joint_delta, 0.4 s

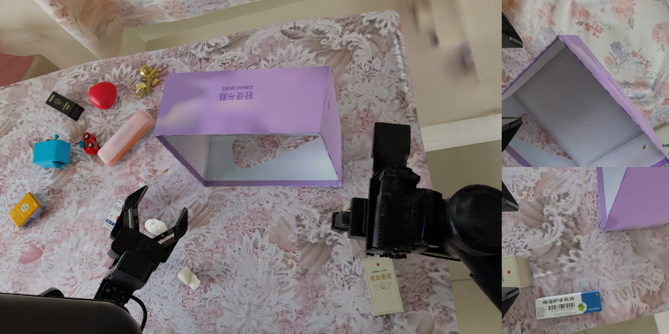R joints -3 -43 22 -118 -135 51 -88, 285 -172 146, 6 18 -98, -7 -98 -19, 75. L joints 37 53 -26 -142 -4 27 30, 312 167 202, 93 -22 -30, -36 -74 -57, 70. Camera 155 -198 890, 29 28 -91, 8 -96 -27

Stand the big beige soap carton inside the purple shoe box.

R415469606549456501496499 L571520572505579434511501
